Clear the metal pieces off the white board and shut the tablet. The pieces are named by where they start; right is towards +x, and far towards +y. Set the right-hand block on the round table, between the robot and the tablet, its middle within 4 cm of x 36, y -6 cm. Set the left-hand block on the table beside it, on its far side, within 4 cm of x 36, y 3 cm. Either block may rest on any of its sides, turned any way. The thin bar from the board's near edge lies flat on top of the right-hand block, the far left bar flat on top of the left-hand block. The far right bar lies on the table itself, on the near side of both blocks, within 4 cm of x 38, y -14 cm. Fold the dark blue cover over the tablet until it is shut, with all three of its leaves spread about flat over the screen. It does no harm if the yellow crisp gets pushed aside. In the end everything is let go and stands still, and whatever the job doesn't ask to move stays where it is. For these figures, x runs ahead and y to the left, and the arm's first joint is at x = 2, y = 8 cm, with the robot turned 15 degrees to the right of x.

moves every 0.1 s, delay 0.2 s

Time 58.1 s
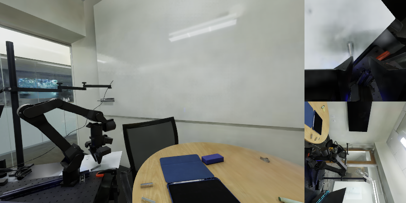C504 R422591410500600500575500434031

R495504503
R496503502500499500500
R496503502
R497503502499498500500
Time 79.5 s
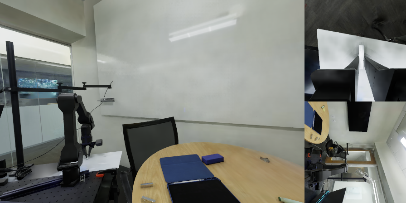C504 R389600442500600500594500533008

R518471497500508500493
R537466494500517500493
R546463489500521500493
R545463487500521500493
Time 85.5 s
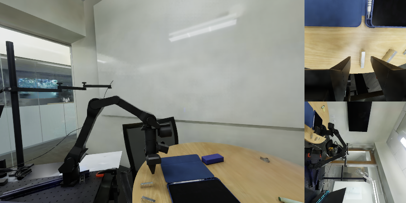C504 R498594392505599487512486402040

hold
R503500502499500500500
R510500510498500499500
R520499522496499497500
R527500533494499495500
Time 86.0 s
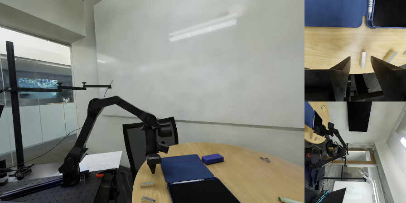C504 R498594393505599486512486402040

R531501542493499494500
R532502551493499493500
R528504557493499492500
R522505559494499491500
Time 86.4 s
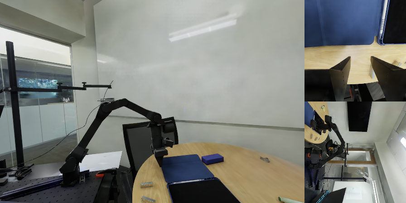C504 R509595408512597478513477404040

R516505556495499491500
R510505550496499492500
R506505538497500494500
R503503523498500496500
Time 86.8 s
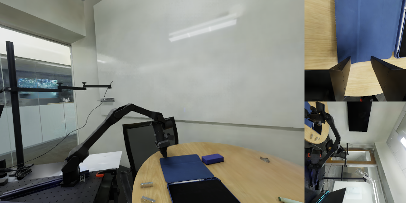C504 R516598431524593471512468406040

R501501508
hold
hold
hold
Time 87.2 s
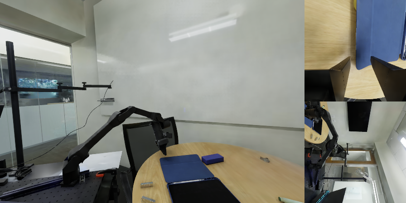C504 R517599439528591469510465407040

hold
R501506499
R501512497
R501516496
R501515496
R500514496
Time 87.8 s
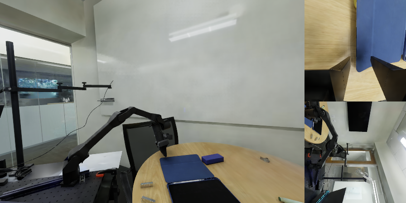C504 R518602438528591469510465407040

R500511495
R500508493
R501504491
R502502487
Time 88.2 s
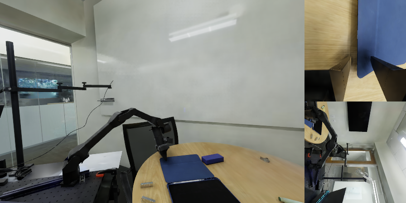C504 R518606436528591469510465407040

R500497488
R500491492
R500489494
R501489492
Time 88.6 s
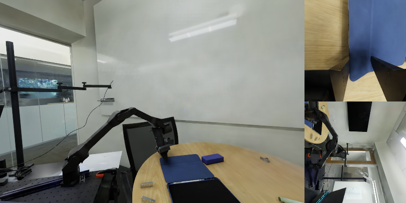C504 R518606432528591469510465407040

R501493491
R501495491
R500497495500500500461
R500499498500500500461
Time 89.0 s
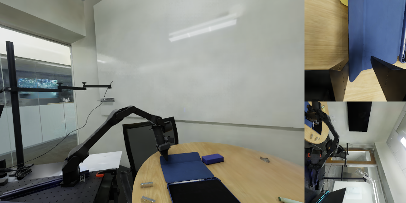C504 R519603430528591469510465407040

R500499500500500500476
hold
hold
hold
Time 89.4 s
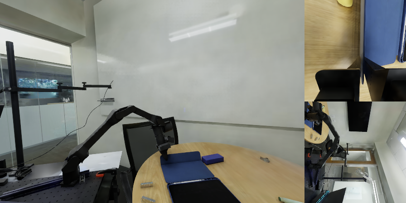C504 R519602429528591469510465407002

hold
R501490498503500500499
R501480496506500500499
R502463488510500501499
R501453483513500501499
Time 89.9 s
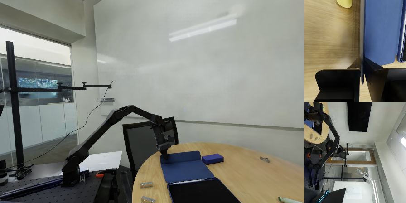C504 R519600428528592471510467406002

R503450474514500501499
R503453468514500501499
R504459462514499501499
R504463457514499501499
